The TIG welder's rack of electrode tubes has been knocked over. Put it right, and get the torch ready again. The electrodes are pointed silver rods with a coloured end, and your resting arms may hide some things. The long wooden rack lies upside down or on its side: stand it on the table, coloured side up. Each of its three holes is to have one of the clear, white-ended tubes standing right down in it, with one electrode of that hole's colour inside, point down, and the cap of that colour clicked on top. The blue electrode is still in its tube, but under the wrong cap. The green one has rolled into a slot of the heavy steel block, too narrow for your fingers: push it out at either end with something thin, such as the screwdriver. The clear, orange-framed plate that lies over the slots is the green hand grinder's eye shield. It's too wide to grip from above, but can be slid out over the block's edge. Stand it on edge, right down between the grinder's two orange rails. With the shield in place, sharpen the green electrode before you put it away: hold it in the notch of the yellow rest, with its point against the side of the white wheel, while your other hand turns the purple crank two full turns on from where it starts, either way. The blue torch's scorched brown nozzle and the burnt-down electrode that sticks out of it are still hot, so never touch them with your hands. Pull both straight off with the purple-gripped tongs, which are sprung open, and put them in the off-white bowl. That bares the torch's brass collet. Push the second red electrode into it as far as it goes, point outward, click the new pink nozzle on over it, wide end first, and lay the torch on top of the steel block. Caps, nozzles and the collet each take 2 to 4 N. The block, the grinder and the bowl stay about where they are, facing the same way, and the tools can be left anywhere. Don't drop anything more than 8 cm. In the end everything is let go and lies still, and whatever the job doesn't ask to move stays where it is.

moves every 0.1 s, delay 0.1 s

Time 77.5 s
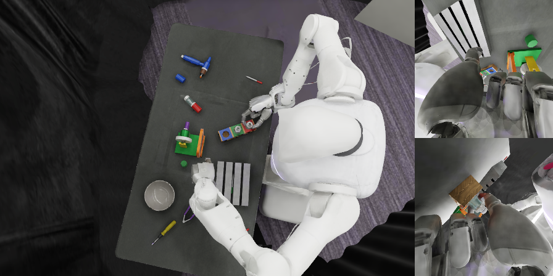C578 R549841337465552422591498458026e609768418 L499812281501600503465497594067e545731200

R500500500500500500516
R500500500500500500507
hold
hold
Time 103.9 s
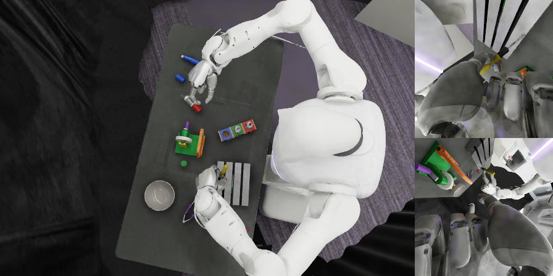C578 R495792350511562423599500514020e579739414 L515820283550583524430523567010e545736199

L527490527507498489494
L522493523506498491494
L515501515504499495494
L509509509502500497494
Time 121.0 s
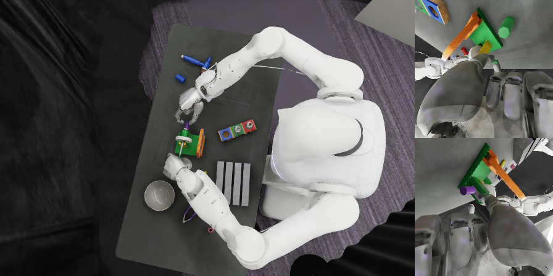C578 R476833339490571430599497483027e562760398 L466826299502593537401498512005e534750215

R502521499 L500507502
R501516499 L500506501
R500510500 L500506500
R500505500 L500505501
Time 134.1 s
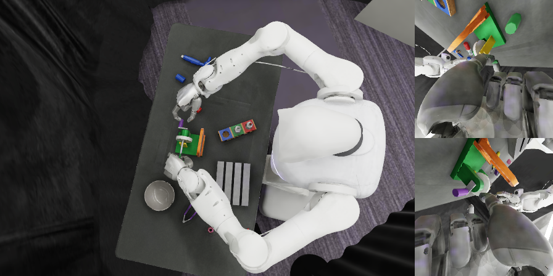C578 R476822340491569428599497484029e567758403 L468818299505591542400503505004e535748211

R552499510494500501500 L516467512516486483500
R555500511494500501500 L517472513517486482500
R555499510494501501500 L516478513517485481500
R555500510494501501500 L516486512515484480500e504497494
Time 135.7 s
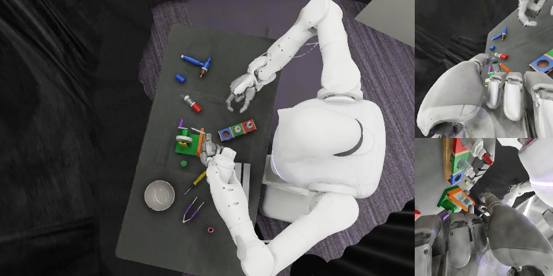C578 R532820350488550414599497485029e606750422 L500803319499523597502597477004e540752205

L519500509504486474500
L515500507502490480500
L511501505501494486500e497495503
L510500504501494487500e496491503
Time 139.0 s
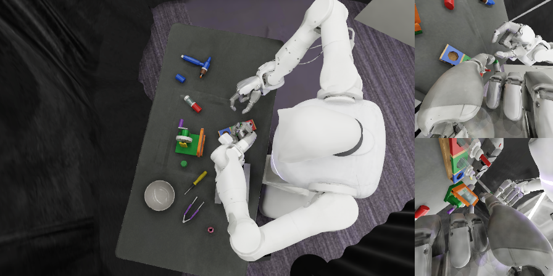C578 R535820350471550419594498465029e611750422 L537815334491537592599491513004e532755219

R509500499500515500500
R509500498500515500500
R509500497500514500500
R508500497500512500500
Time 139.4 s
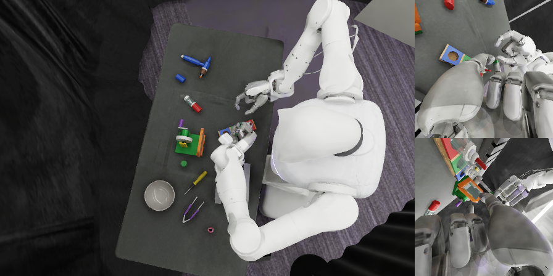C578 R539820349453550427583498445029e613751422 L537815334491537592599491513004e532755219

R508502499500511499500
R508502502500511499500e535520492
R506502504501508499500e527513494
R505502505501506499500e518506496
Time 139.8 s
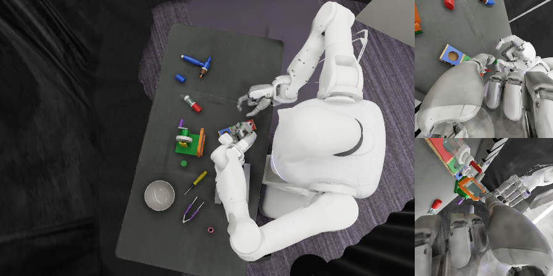C578 R540820347447549431579497438029e619757421 L537815334491537592599491513004e532755219

R503502502
hold
hold
hold
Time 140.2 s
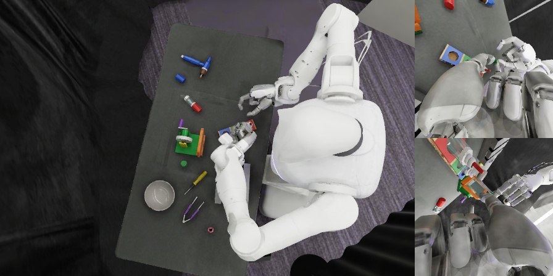C578 R541820348444550434575497434029e624758420 L537815334491537592599491513004e532755219

L500500500501500499500
L499501501502500497500
L500503501502500497500
L501504501501500498500e498497505
L500505501e497495506
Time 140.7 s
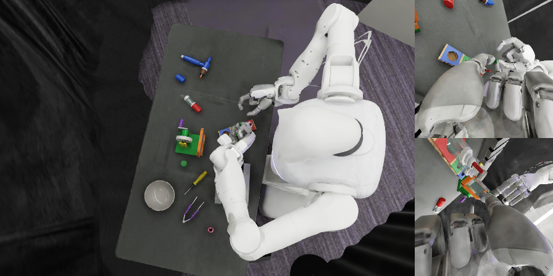C578 R541820348444550434575497434029e624758420 L536816334492535593598489513004e532757220

L500506501
L501514500
L501521500
L501522500
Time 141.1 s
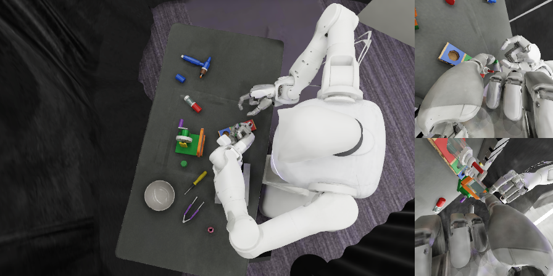C578 R541820348444550434575497434029e624758420 L536821334492535593598488513004e532758222

L501522501
L501518501
L501512500
L501506500
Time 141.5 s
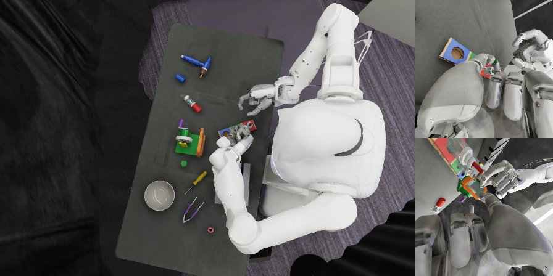C578 R541820348444550434575497434029e624758420 L536829334492535593598488513004e532763224

L501501501
hold
hold
hold
L501500500500500499519
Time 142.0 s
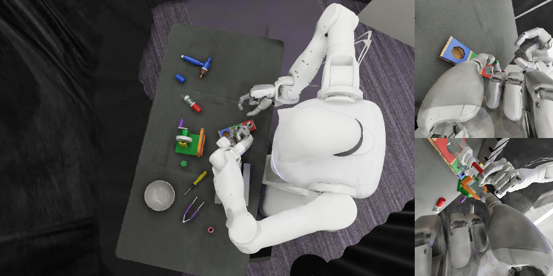C578 R541820348444550434575497434029e624758420 L536830334492535593598488513004e532763224

L500500500500500499519
L500500500500501500509
hold
hold
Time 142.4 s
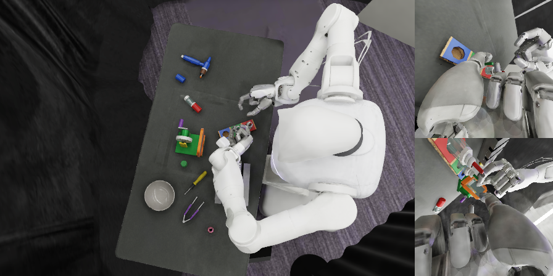C578 R541820348444550434575497434029e624758420 L536830334492535593598487513017e532763225

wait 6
R500492500
R500484500
R500479501
R501476501
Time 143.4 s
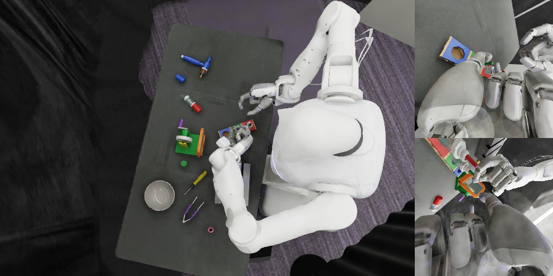C578 R541815348444550434575497434029e624755421 L536830334493535593598487513017e532763225

R500485501499498502500
R500495500
hold
hold
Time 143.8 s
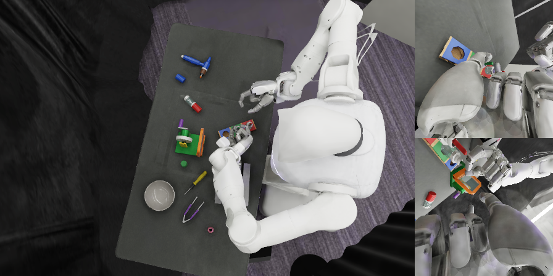C578 R541810349444548432576498435029e624750422 L536830334493535593598487513017e532763225

hold
R498500501501499501500e500501500
R491500503503497503500e501504499
R482501506506493506500e501507499
R474500510509490508500e501510498
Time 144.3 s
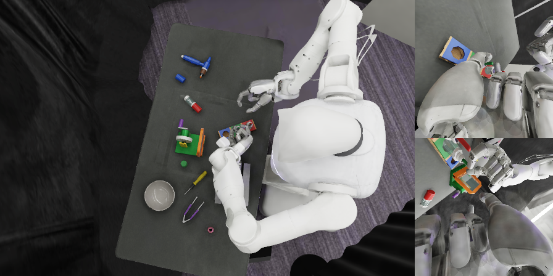C578 R538810350445549432579503439029e624751421 L536830334493535593598487513017e532763225

R469499514511489509500e501513498
R465499519512489509500e499516497
R462497524513489508500e496517497
R461494529513490506500e494517497
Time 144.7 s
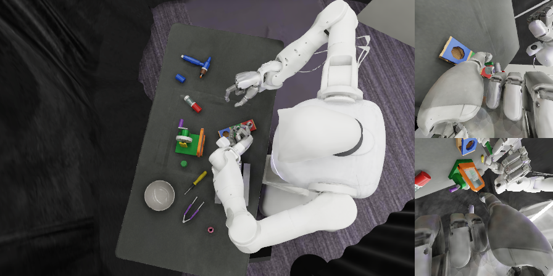C578 R524811357450554432586523455029e623757420 L536830334493535593598487513017e532763225

R462492532512492505500e492518496
R465490533510493503500e490517496
R470488532507494501500e489515496
R475487529505496501500e489513497
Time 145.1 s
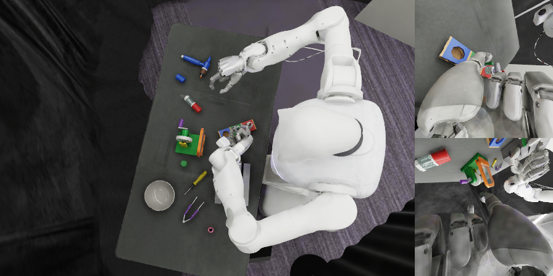C578 R509808371456563436590534471029e620764419 L536830334493535593598487513017e532763225

R480488525504497500500e490510497
R486490518502498499500e492507498
R493494510e495504499
R498498503e499501499
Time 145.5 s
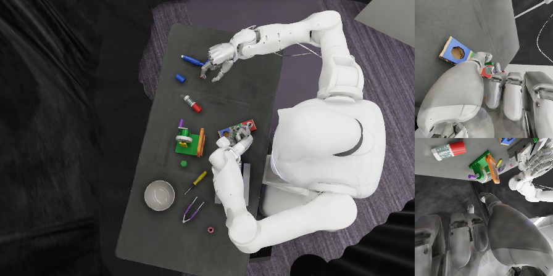C578 R501803381458566437591535476029e616768418 L536830334493535593598487513017e532763225

hold
hold
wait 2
R498503499504497500511 L500494500
R496506497507495500511 L499487500
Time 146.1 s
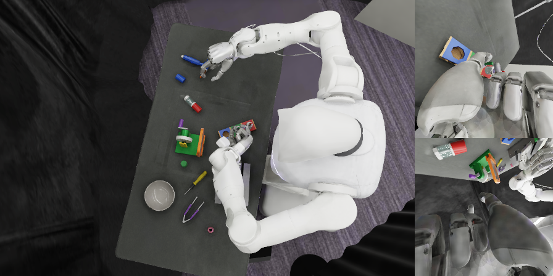C578 R501803381459567438591535478032e615769418 L536829334493535593598487512017e532763224

R492511495511492499505 L497482499
R489515493515489498500 L496480499
R487518490518486499500 L497485499
R485521489521484498500 L498490499
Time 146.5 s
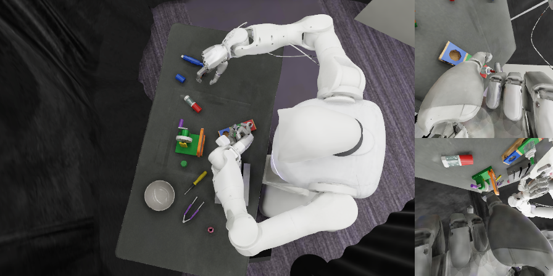C578 R497810379469579448593536499039e607772416 L536822334493535593598487512017e532759223

R484521489522483498500 L499495499
R484520488522483498500
R484521488522483498500e460485495
R484521488522483498500e457468498
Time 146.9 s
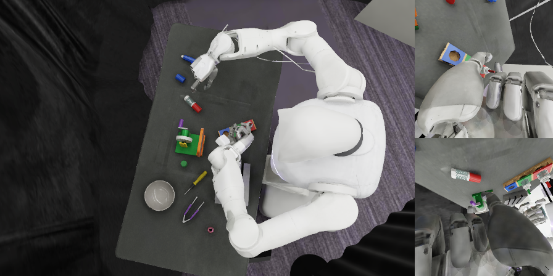C578 R492819375481593469591528530039e594775412 L535820334493535593598487512017e532758222

R484519491522484499500
R485519491521484499500
R487518491518486498500
R488515492516488499500
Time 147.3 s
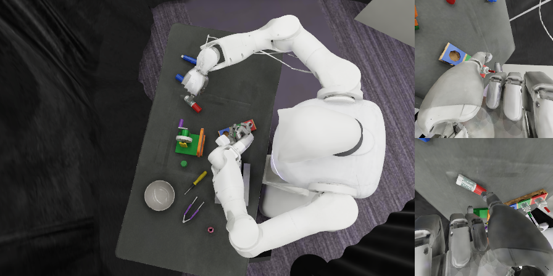C578 R485830371489599500579508561039e574761408 L535820334493535593598487512017e532758222

R492517494511492500500
R495520496506495499500
R498517498503498499500e488495490
R499511498
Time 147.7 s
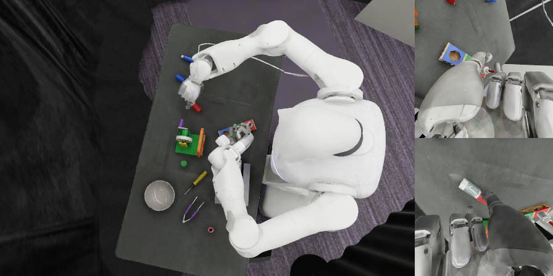C578 R482838369490599514572498569039e565758402 L535820334493535593598487512017e532758222

R499505500
hold
hold
hold
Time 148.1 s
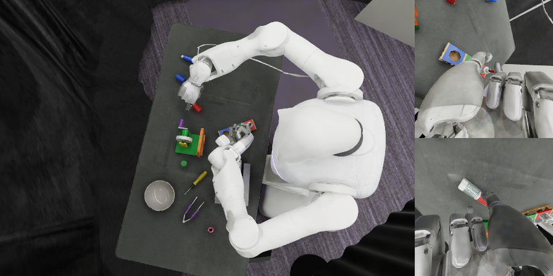C578 R482840369489598514572498570039e563758400 L535820334493535593598487512017e532758222

R500507501
R500514501
R500518500
R500519500e492502491
R500514500e492497492
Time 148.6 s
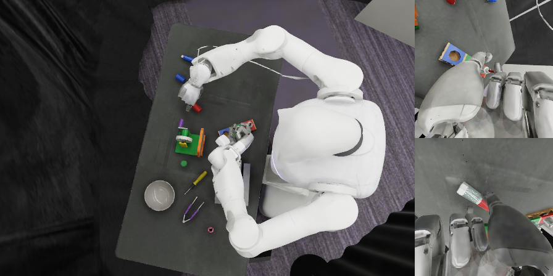C578 R482846369490598514572498569039e562760398 L535820334493535593598487512017e532758222

R499507500
R500505500
R501504500
R500503499
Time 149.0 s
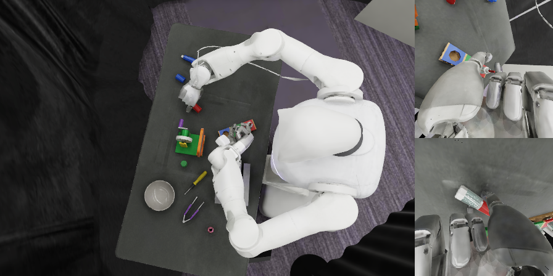C578 R482849369489598514572498569039e560760396 L535820334493535593598487512017e532758222

R500502500
R500502500e496495497
R500503500e495494496
hold
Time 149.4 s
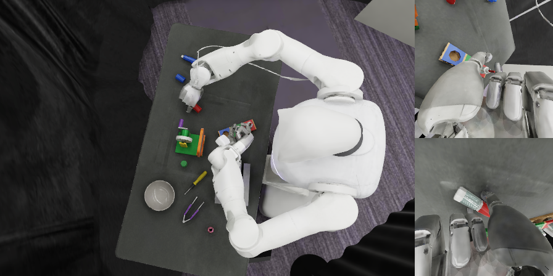C578 R482851369490598514572498569039e559759395 L535820334493535593598487512017e532758222

hold
hold
hold
R500500500499500500492
R500500500499500500492
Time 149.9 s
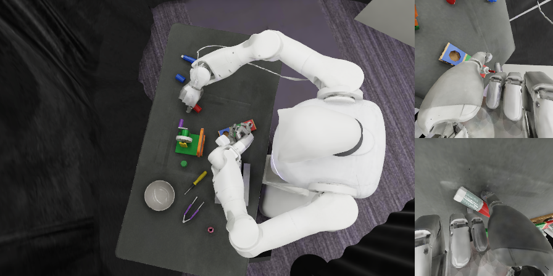C578 R482851369489598514572498570038e559759395 L535820334493535593598487512017e532758222

R501500500500500500484
R501500500500500500484
R500500500500500500486
R500500500500500500492
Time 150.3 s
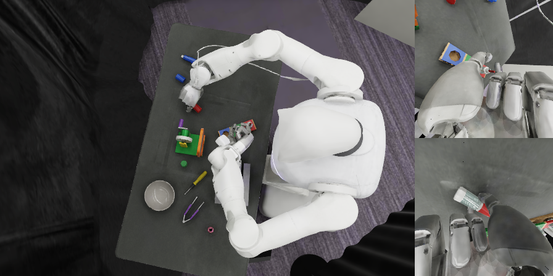C578 R482851369489599513572498569026e559759395 L535820334493535593598487512017e532758222

R500501500500500500492
R500501500500500500492
hold
hold
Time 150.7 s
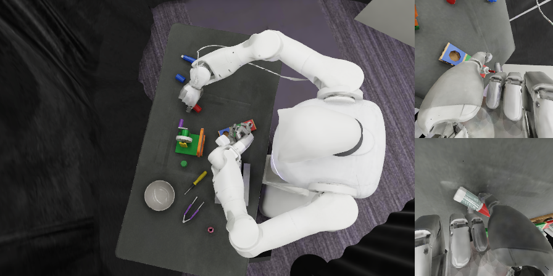C578 R482851369489599513572499569026e559758395 L535820334493535593598487512017e532758222

hold
R501491500
R501483500
R503482501500505500490
R508483500500510500490
R515488500500519500490
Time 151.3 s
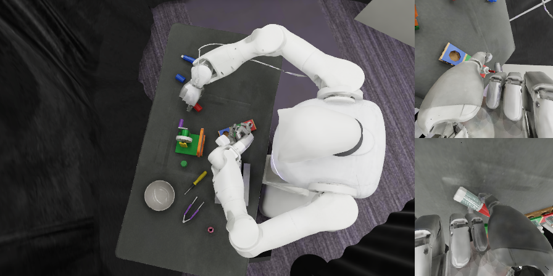C578 R483845368490599514575498566026e562755399 L535820334493535593598487512017e532758222

R520493499500525500490
R523495499500528500490
R524495499500531500490
R525496499500529500490
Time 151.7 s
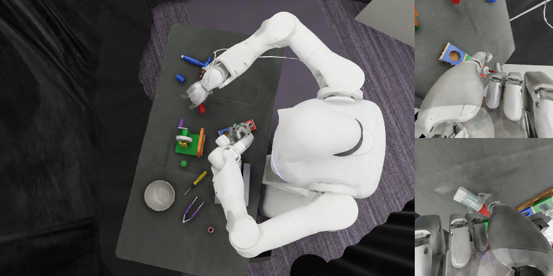C578 R492841367496599516595499531026e571752408 L535820334493535593598487512017e532758222

R523496499500527500490
R519497499500523500490
R517498498500519500490
R512506499500514500490
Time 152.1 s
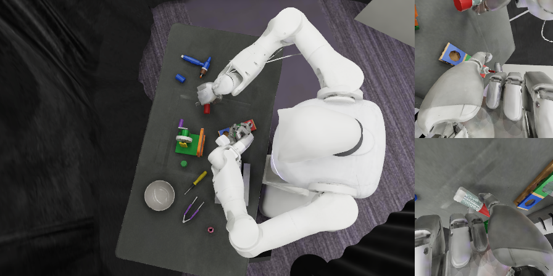C578 R500840365502599516600499493026e577753412 L535820334493535593598487512017e532758222

R507512500500509500490
R503513499500504500490
R501512499
R500507500
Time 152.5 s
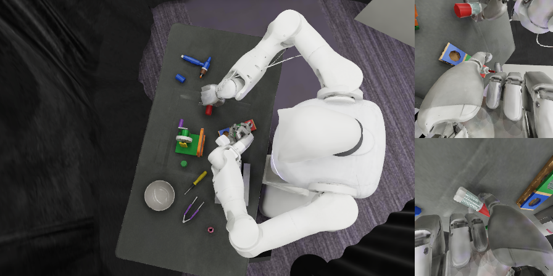C578 R503845365504599516598499481026e577756412 L535820334493535593598487512017e532758222

hold
hold
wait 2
R500505499
R500512499498500500490
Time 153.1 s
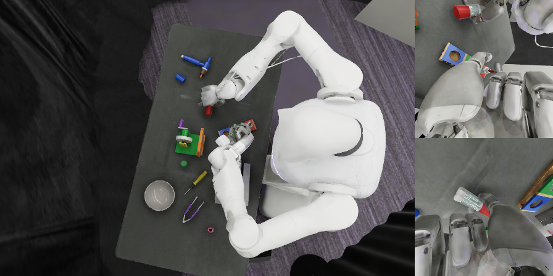C578 R503846365504599516598499481026e577757411 L535820334493535593598487512017e532758222

R500512499
R500509500
R500505500
hold
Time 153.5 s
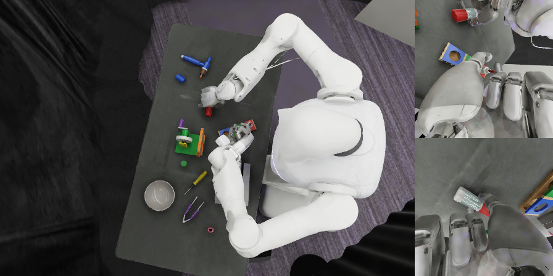C578 R503850365504599515598499481026e576758410 L535820334493535593598487512017e532758222

hold
hold
R500500500500500500522
R500500500500500500522
